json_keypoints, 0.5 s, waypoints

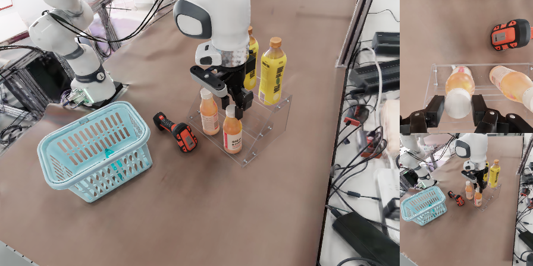R 681 -98 193, -1 0 -100, -89 46 1, 39. Camera 867 -620 748, -34 56 -76, 91 39 -12
{"arm": {"points": [681.6, -97.9, 312.9, 706.7, -111.4, 192.7, 654.6, -84.0, 193.1]}}

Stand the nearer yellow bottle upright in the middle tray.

{"arm": {"points": [681.1, -97.7, 313.2, 718.4, -116.6, 193.2, 644.0, -78.1, 193.3]}}
